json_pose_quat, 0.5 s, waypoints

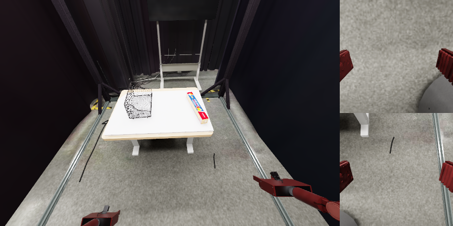R 483 -516 -57, 54 -1 -84, -1 -100 0, 92. L 356 398 -299, 31 -1 -95, 1 -100 2, 92. Base. Camera 289 1 673, 70 1 -71, 0 -100 -2
{"right": {"position": [0.483, -0.516, -0.057], "rotation": [0.001, 0.959, -0.005, 0.283], "gripper": 0.092}, "left": {"position": [0.356, 0.398, -0.299], "rotation": [0.007, 0.987, 0.005, 0.159], "gripper": 0.092}, "base": [0.000, 0.000, 0.000]}

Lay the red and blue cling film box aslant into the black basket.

{"right": {"position": [0.512, -0.595, 0.105], "rotation": [0.003, 0.934, -0.016, 0.357]}}
